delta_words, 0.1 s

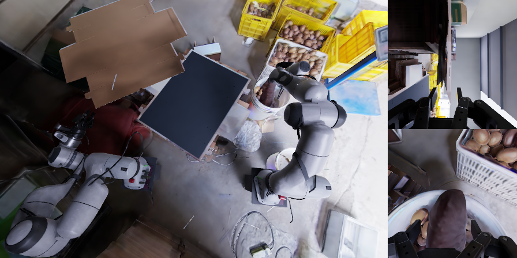R 617 1085 700, -1 94 34, 100 0 2, 88. L -683 843 344, 44 -2 90, 0 -100 -3, 40. Camera 1466, -4 96 27, 100 4 0

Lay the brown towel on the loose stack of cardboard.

R left 1 down 2 tipaway 0 L close 1
